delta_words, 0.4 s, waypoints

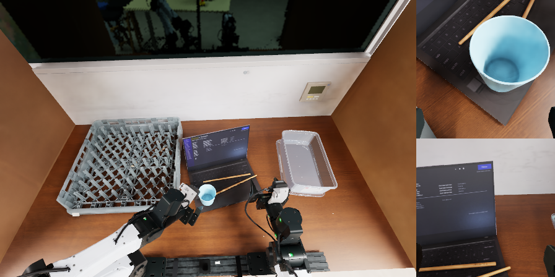R 202 663 315, -14 8 99, 99 8 14, 93. L -78 742 271, 44 69 58, 78 2 -62, 93. Camera 852, -1 78 63, 100 2 0

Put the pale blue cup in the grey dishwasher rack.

L right 20 up 9 near 1 cw 5 tipright 2
